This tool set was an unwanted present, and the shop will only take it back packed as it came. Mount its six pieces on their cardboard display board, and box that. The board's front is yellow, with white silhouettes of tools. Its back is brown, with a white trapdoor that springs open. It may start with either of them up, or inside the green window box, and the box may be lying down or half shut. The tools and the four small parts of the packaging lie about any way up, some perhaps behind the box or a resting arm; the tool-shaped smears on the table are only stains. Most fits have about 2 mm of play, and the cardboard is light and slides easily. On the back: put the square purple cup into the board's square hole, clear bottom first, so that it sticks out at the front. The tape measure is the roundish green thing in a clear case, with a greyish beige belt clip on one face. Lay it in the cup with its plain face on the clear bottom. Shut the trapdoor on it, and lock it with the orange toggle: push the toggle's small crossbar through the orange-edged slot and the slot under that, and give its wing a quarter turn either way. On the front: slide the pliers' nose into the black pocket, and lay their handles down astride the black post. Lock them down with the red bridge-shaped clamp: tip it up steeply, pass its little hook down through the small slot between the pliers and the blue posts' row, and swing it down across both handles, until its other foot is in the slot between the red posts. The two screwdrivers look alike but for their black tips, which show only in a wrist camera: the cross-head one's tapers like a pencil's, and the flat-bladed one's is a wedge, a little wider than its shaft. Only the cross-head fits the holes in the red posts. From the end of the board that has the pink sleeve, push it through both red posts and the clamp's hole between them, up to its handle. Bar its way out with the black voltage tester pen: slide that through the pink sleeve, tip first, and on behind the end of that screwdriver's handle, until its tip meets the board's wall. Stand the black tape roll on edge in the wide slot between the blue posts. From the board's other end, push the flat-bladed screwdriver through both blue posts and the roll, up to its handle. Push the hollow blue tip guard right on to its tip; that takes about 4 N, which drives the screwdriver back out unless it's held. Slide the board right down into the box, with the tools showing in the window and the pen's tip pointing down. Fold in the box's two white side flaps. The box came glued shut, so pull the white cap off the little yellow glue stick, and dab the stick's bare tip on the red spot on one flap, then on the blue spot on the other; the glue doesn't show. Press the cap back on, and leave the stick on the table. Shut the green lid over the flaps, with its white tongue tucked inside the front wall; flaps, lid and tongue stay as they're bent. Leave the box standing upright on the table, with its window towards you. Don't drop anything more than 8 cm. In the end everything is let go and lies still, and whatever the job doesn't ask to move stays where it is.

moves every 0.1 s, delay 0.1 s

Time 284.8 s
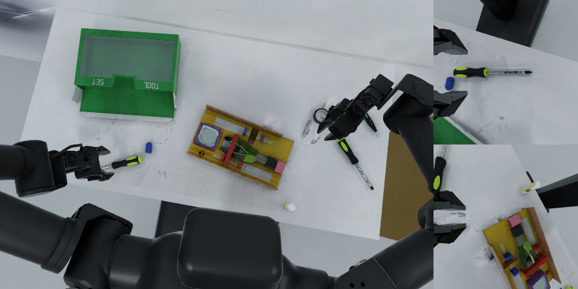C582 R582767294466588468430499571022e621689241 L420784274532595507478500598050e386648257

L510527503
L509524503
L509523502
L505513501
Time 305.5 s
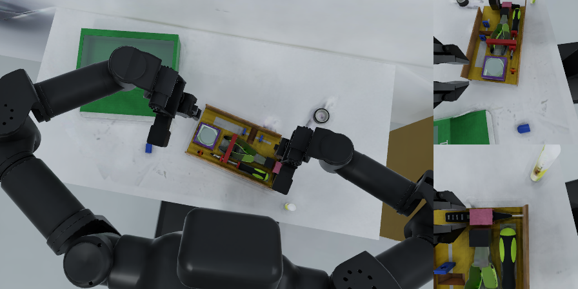C582 R555787280498600499408499538032e619702233 L485755307525596493408526529029e403676281

R500500500500500500533
R500500500500500500520
R500500500500500500510
hold
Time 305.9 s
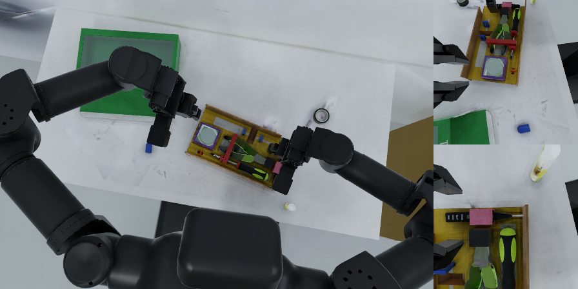C582 R555787280498600499408499538074e620702233 L485755307525596493408526529029e403676281

hold
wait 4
R500485500
R500470500
R511468515500507503500
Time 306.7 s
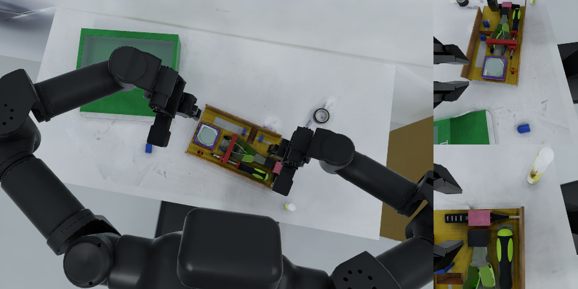C582 R555784278498600497408499538074e620700232 L485755307525596493408526529029e403676281

R522474525499514506500
R537489535497522508500
R542500540496526509500
R547506542494527509500
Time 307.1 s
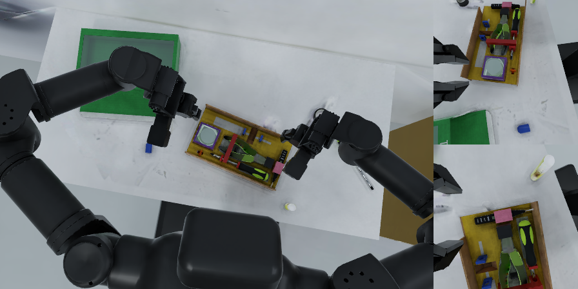C582 R564776288487599495419492559074e623696231 L485755307525596493408526529029e403676281

R546505541493527509500
R545505542492527509500
R543505542491526509500e484514519
R544505542490526508500e476517528
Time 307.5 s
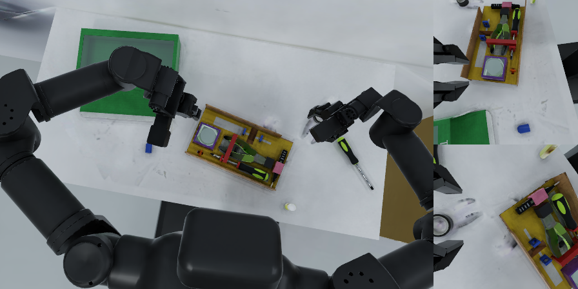C582 R583779304471595491449492586074e621697234 L485755307525596493408526529029e403676281

R542506540489526510500
R526504524494515506500
R510500512499506501500
R500498504
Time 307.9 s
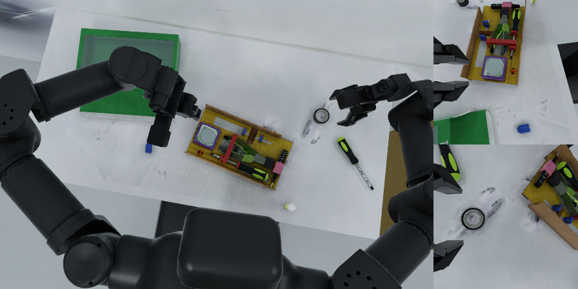C582 R596781315459591490474499597074e612701244 L485755307525596493408526529029e403676281

R498498503
R498498502
R498498502
R499498502
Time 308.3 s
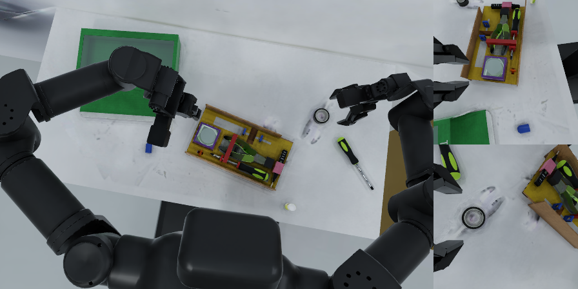C582 R596781315459591490474499597074e612701245 L485755307525596493408526529029e403676281

R500498502
R500498502
R500498502
R500498502
R499499501
hold
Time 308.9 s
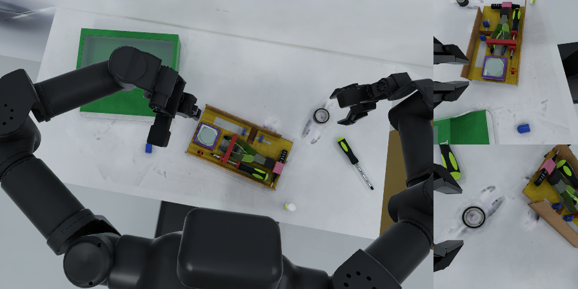C582 R596781316459591490475499597074e612702245 L485755307525596493408526529029e403676281

hold
R493512499
R487525498
R485530495
R488529494
R490526495
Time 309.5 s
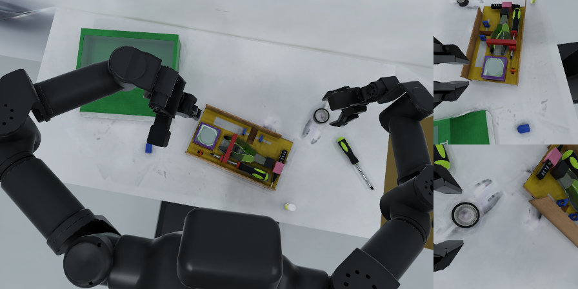C582 R591789316459591491474498597074e608705246 L485755307525596493408526529029e403676281

R490524494
R494514496
R498506497
R500502499
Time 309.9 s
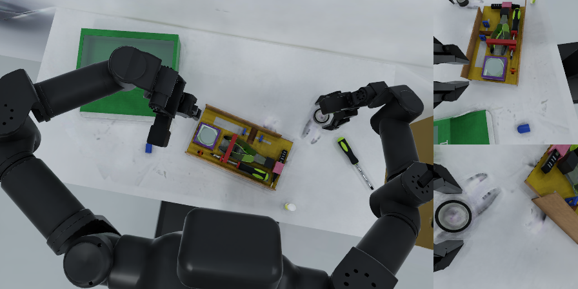C582 R588796314459591490474499597074e604708248 L485755307525596493408526529029e403676281

hold
hold
R500501499499500500460 L500500500500500500514
R500501499499500500460 L500500500500500500514
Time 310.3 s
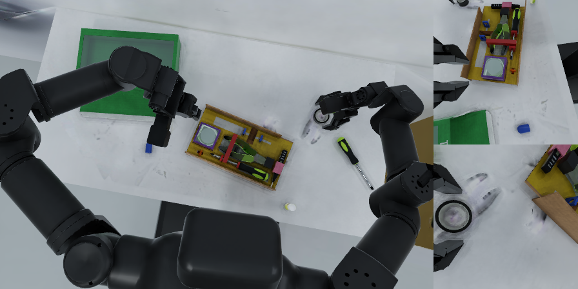C582 R588796314459591490475499597069e604708248 L485755307525596493408526529030e403676281

R499500499500500500460 L500500500500500500510
R499499500500500500460
R501500499500500500460
R501501499500500500460
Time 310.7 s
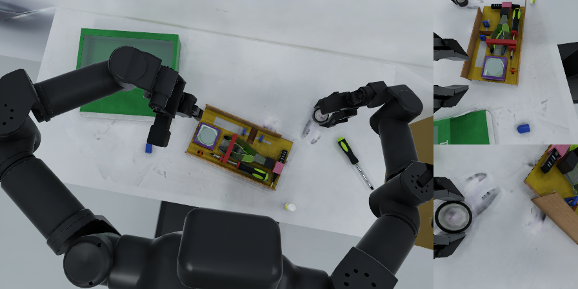C582 R588796314459591490474499597051e605708248 L485755307525596493408526529042e403676281

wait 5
R499483499500501501490
R497466499
R477459492502506512490
R454460486503510522490
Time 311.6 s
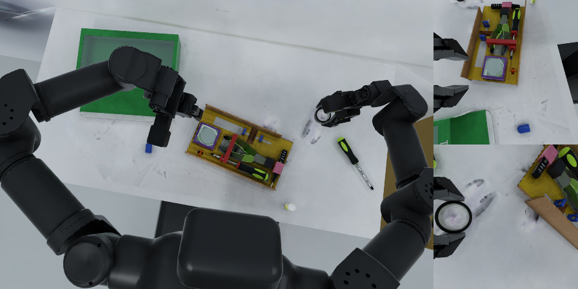C582 R586788314455589491477498597051e611706242 L485755307525596493408526529042e403676281

R448468478502511525490
R448472478502511525490
R458480480501509520490 L517486492499500497500
R465486483500507516490 L533473484498499494500
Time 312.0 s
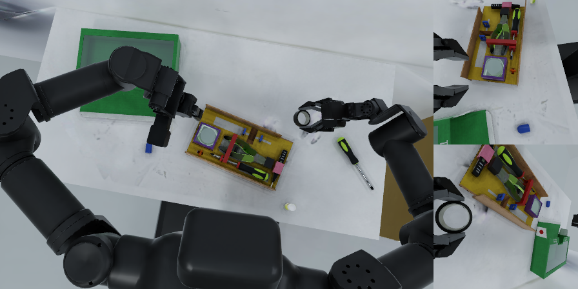C582 R565774307427568504496489599051e620706228 L486754306526596493408527528042e403676282

R469488486500506515490e500512481 L541466482499499493500
R471489487500505515490e498513482 L540466482499499493500
R469488488500506516490 L541468481498500493500
R466487487500506516490 L542471480498500493500
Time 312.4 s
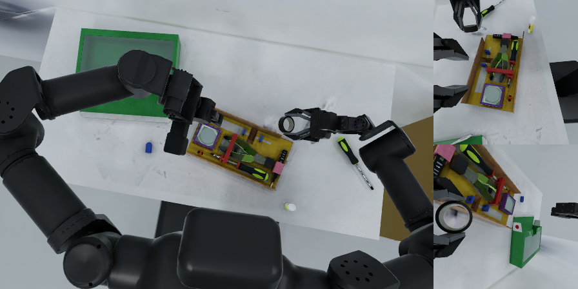C582 R552769302414550512508489599051e620709220 L502741299536593490410537525042e406674284

R457486483499506521490 L537502485499500495500
R450486480499507526490 L530531489e523510512
R443487477499508529490 L515529492e515507508
R441486475499508530490 L503511496
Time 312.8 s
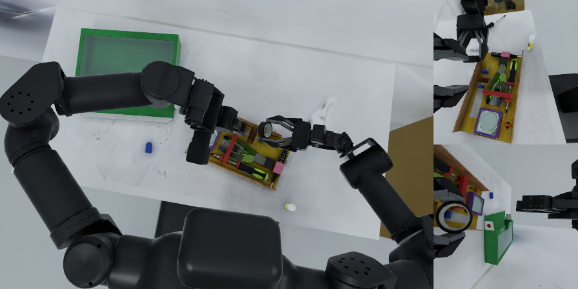C582 R534763296405520522522494597051e616716214 L516743293541590489413543525042e413675288

R464493484499504518490e475527485 L500501501
R489501493498500505490e489511492
R504499503
R502499502
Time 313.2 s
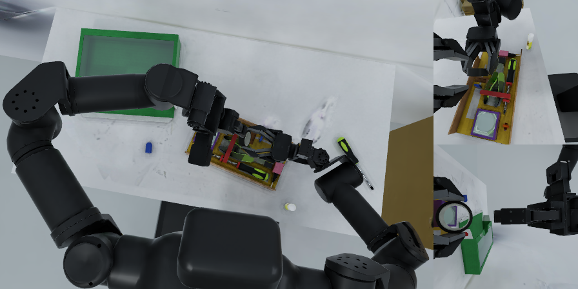C582 R522760291404500527527500596051e608725209 L516745292541591489413542524042e414676289

hold
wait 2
L505511499
L511522498
L511525495
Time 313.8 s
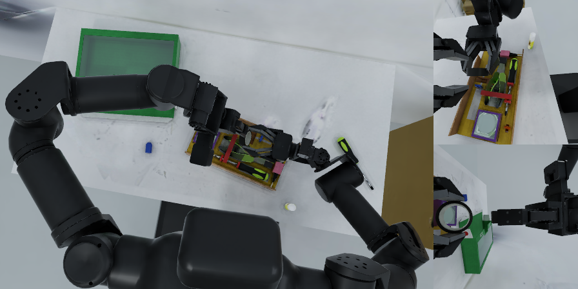C582 R522760291404500527527500596051e608725209 L518747293541591490413542525042e415677289

L509523495
L508521496
L508520496
L505512497
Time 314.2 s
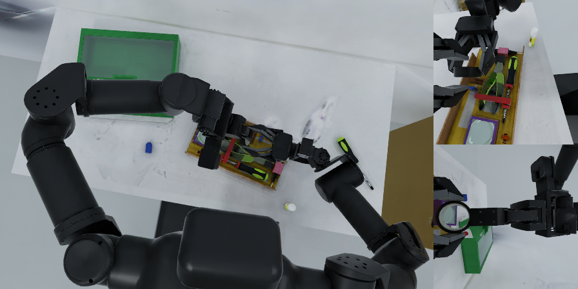C582 R522760291404500527527500596051e608725209 L522756292541591489413542525042e420681290

L501504498
hold
hold
L500501500500500500460
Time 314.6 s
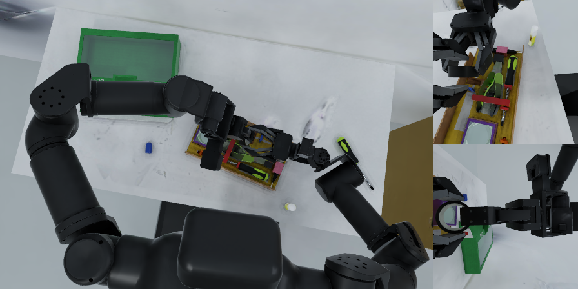C582 R522760291404500527527500596051e608725209 L523758291541591489413542524042e421682291

L500501500500500500460
L500500500500500500471
L499501500500500500481
L499501500500500500481
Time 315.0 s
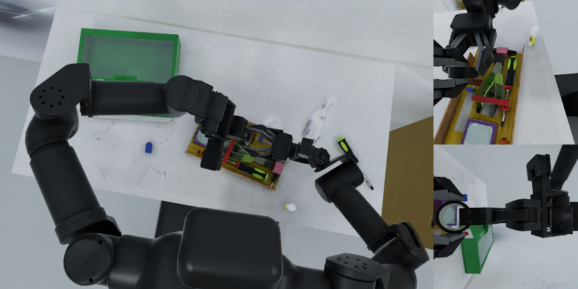C582 R522760291404500527527500596051e608725209 L523758291541590489413543524020e421682291

L499501500500500501481
hold
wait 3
R500499500500500500516
R500499500500500500516
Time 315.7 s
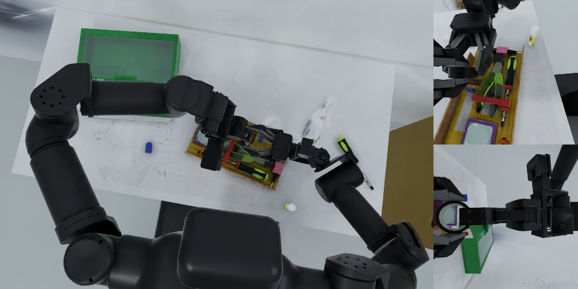C582 R522760291404500527527500596051e608725209 L523758291541591489413542525021e421682291

R500500500500500500513
hold
hold
hold
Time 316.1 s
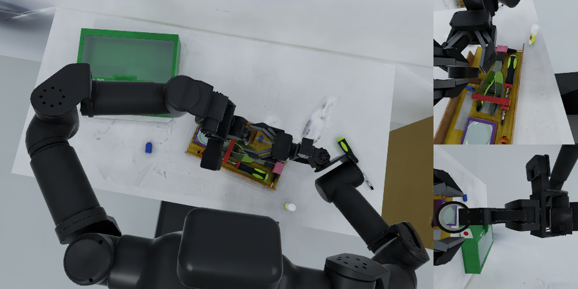C582 R522760291404500527527500596065e609724209 L523758291540591489412542525021e421683291

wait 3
R523500494
R546500488
R556506488507501492500
R550507489515501485500
R542507493520500480500 L508507505511501507490
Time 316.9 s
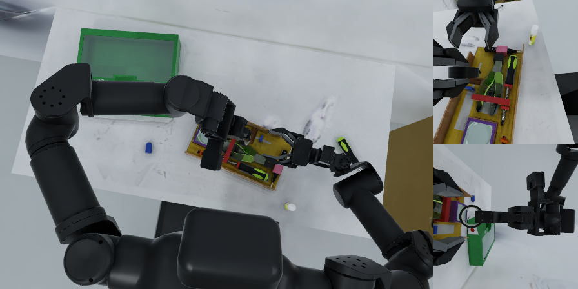C582 R539760287404504527526491596065e614719205 L523758291540591489412542524021e423683291

R536508496522500477500e512485491 L516514509523503514490
R532507498523498477500e510487492 L522514504525505517490
R532506498523496478500 L520515505524505518490
R533506498522494477500 L514526504517504512490
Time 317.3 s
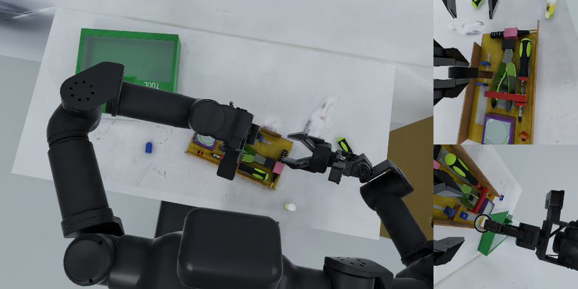C582 R553764284408526529514453587065e620713202 L528764295521596517408514536021e436683295

R534506498521493476500 L508537502509502507490
R533505498521491477500 L500527500503500504490
R531504498520489477500 L500509499
R531504498519488476500
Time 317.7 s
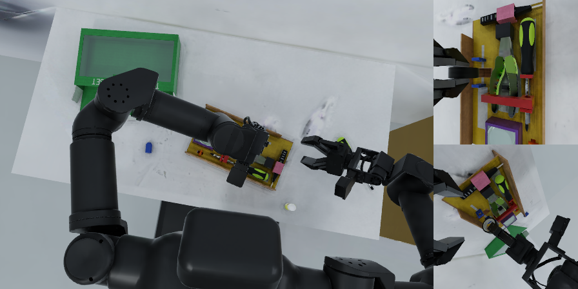C582 R566768283417548530483428568065e625705201 L531774296513595528408501539021e447687295

R531503498519487477500
R531504497517485477500
R531504497516483477500
R530503498515482477500e505488498
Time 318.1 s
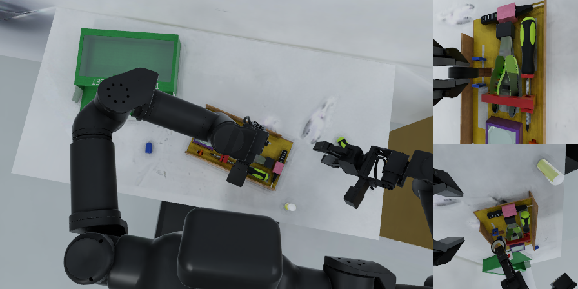C582 R580771281432567529445427540065e628698200 L531774296513595528408501539021e447687295

R529503498514481477500
R528503497513480478500
R529504496511479477500 Le498507498
R529505496509477478500 Le497508498
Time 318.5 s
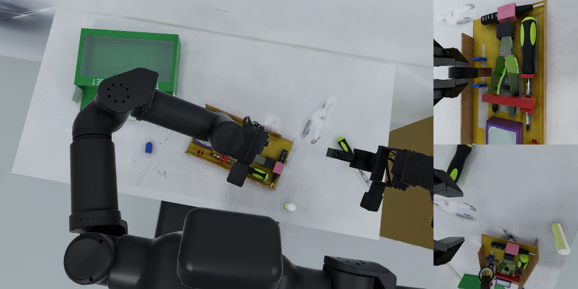C582 R593774280450582527416447507065e631692200 L531773296513595529408501539021e447687295

R528504497508476478500 L499501499
R528504497506476478500
R527505495505475479500
R527506495503475479500
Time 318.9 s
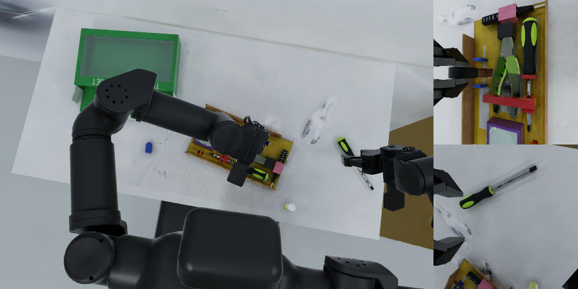C582 R607776279471593522407478471065e632688200 L532773296513595529408501539021e447688295

R527506495502475479500
R513503497501485489500
R500501497500496498500
R499500499
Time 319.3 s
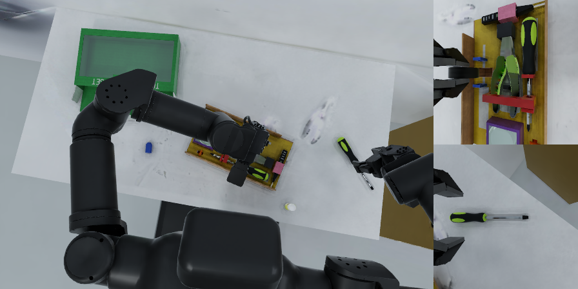C582 R615778277487597519415499447065e633685201 L531773296513595529408501539021e447689295

hold
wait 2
L501507499
L501513499
L501516499
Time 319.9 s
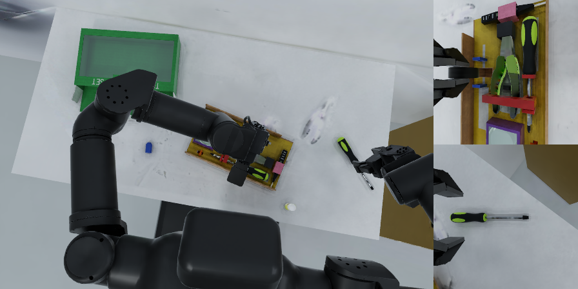C582 R615778277487597519415499447065e633685201 L532776296513595529408501539021e447690294

L500515499
L500514499
L500513499
L500513500
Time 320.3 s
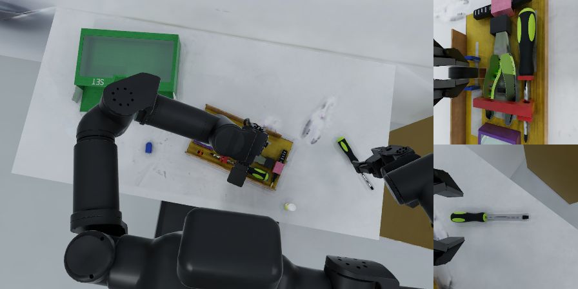C582 R615778277487597519416499447065e633685201 L532780296513595529408501539021e448692294

L500512500
L499510499e499511496
L500508499e499511496
L500505499
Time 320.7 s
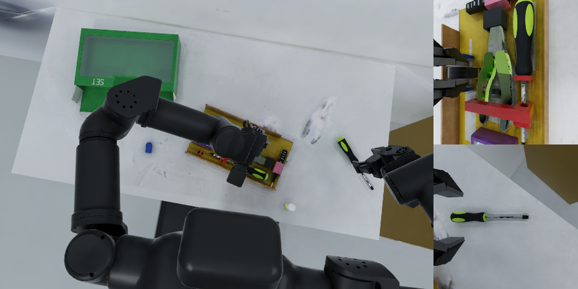C582 R615778277487597519416499447065e633685201 L532785296513595529408500539021e449695293

hold
hold
hold
L500500500500500500514
L500500500500500500507
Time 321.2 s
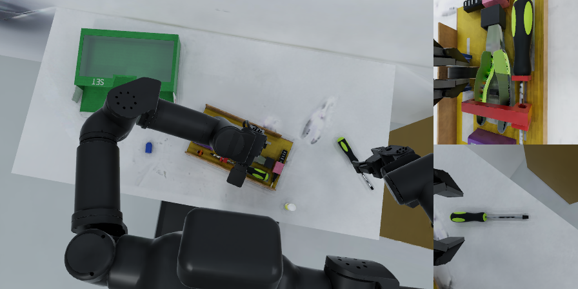C582 R615778277487597519416499447065e633685201 L532785296513595529408500539021e448696292

hold
hold
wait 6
L499491497
L498483495
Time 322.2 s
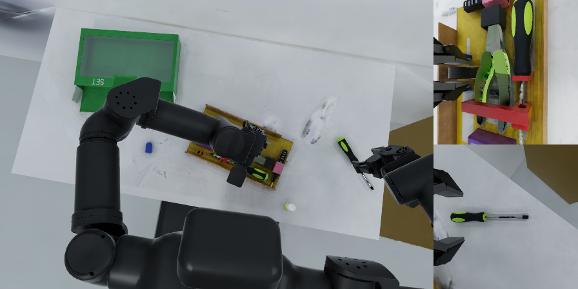C582 R615778277487597519416499446065e633685201 L531785296512595529408500539027e448696292

L497473493
L494468492
L477470491498498500500
L460475491496495500500
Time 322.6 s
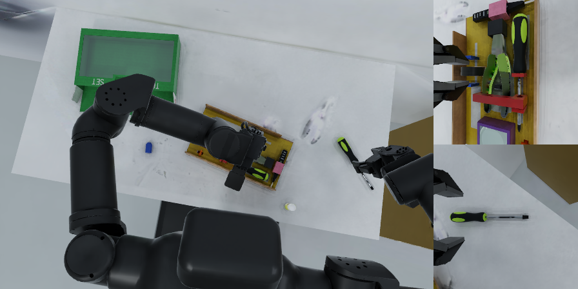C582 R615778277487597519416499446065e633685201 L527773292512595528408501538027e439691293

L442484492494493500500
L432489491492492500500
L428495490492492501500
L428499490492492502500e438480473
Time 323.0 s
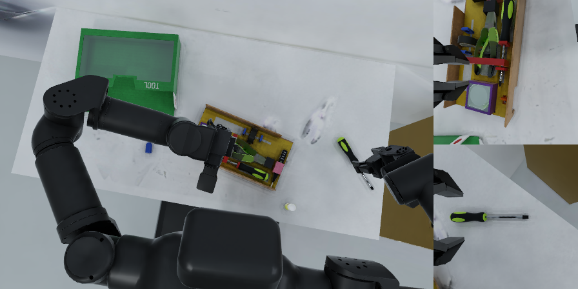C582 R615778277487597519416499446065e633685201 L501769290509598519404503527027e416686287

L427504489492491502500e442479467
L427506491493491502500
L428510490492491503500
L428512491493491503500
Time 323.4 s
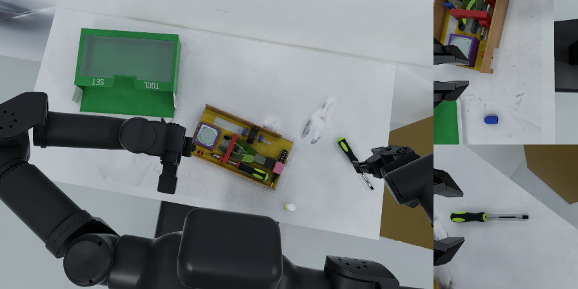C582 R615778277487597519416499446065e633685201 L471771285504600509401503515027e394680272

L430520492493491503500
L432526492493491503500
L460517495496494502500
L487506498499497501500
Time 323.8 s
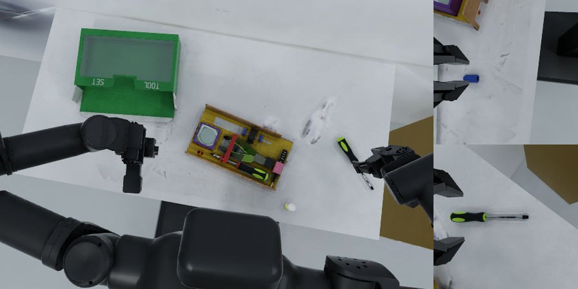C582 R615778277487597519416499446065e633685201 L448778283501600501400501506027e383678258

hold
hold
hold
R497514503500500500480 L500514500500501500509
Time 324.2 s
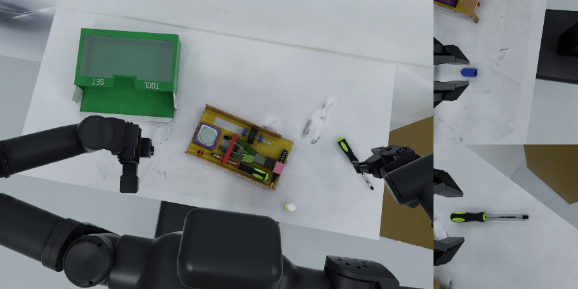C582 R615778277487597519416499446065e633685201 L447779283500600501400500504027e382679257

R495528505500501500480 L500529500500502500509
R492532505499502501486 L498533499499502501507
R495529506 L498531498
R496525506 L498528499
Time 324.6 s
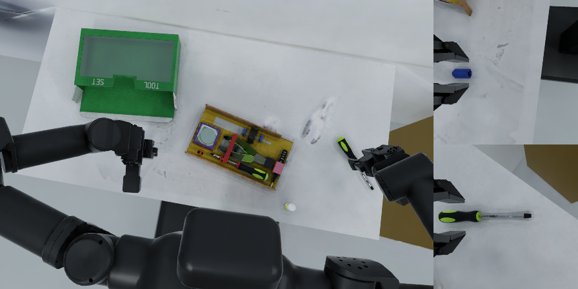C582 R614788279488597519415499447046e630693203 L447789283501600501400501506035e385681261

R495524505 L498526498
R497513504 L498515498
R498504502 L498505498
R500500502
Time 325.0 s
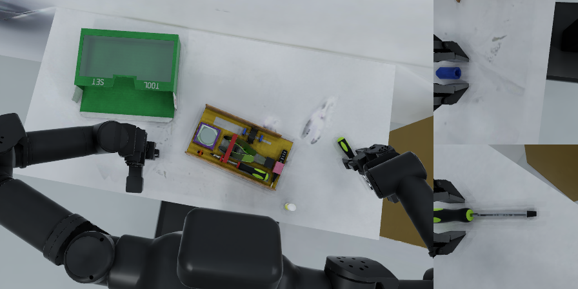C582 R612795280487597519415499448046e628699205 L447797283501600501400500507036e388684264

hold
hold
hold
R500500501500500500460 L500500500500500500465
R500499501500500500460 L500500500500500500465
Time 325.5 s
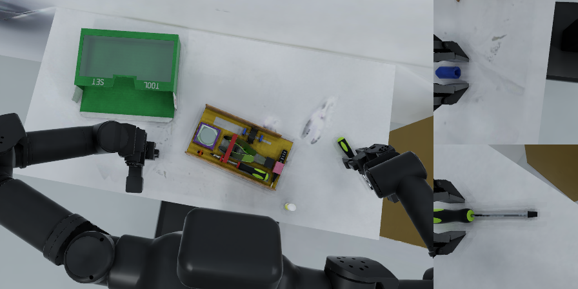C582 R612795280487597519415499448040e628699205 L447797283500600501400500507030e388684264

R500500500500500500467 L500500500500500500477
R500500500500500500478 L500500500500500500482
R500500500500500500478 L500500500500500500482
R500500500500500500478 L500500500500500500482
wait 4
R499482500 L501484501
R497464501 L502469501500499499490
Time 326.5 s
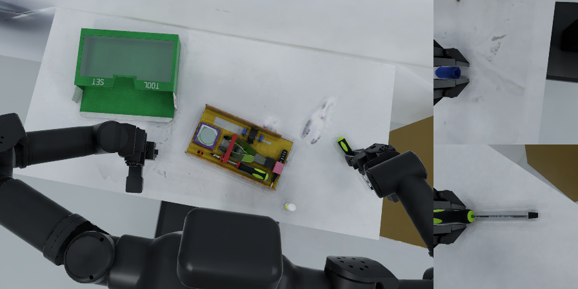C582 R612795280487597518415498448023e628699205 L446796283500600500400500507020e387684263

R481453510 L516460506502495489490
R462453515 L527458509504491481490
R443461519 L533461510504488476490
R439468522502498501490 L536463511503487474490
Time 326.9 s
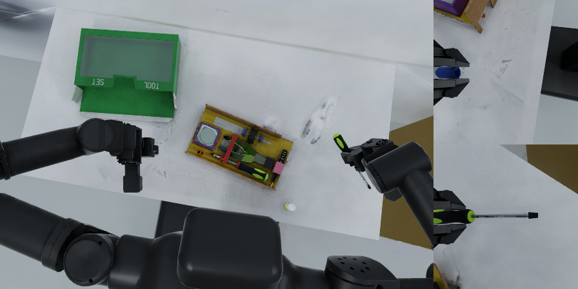C582 R602779282488598517414499448023e628698209 L454782284518598503402519497020e381679254

R434475523502497501490e482517545 L534465511502487474490
R435477524502496501490 L534465511501488474490
R435481523501495500490 L519479506500493486490
R431484523501494500490e474501555 L505493502501498497490
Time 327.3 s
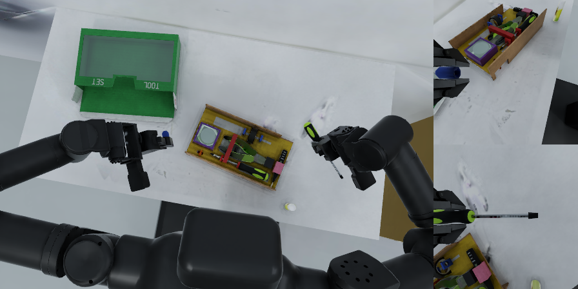C582 R576770289486597518416498445023e620705225 L467769288550586511416552482020e377678246

R433489521501493500490 L502498500
R436493520501492500490
R433495519501490500490
R433497518501489500490e462489545
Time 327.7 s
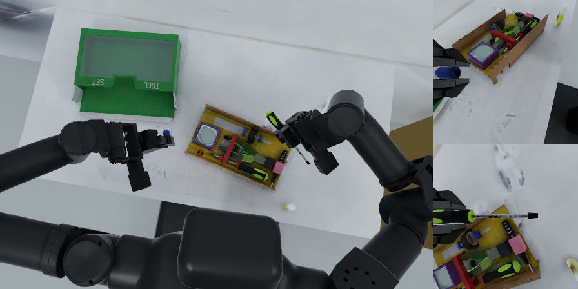C582 R548766298484597518423499437023e608706245 L468768288551585512417553481020e377677245

R432499518502487501490e459487542
R436501519503485500490
R434505518502483500490
R433509516502482501490
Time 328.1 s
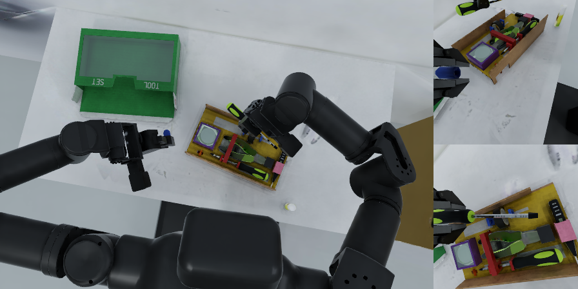C582 R517767307479596516439500421023e587702263 L468767288552585512417553481020e377677245

R436517515503481501490e455476527
R439525514504481501490e457471524
R467535512504487498490
R486541506502494498490
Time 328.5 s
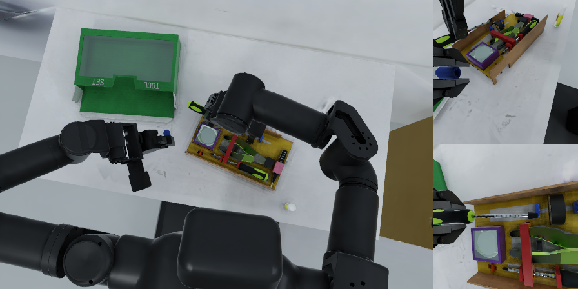C582 R494775312472595515458502409023e571697271 L468767288552585512417553481020e377677245

R498527501
R499509497
hold
hold
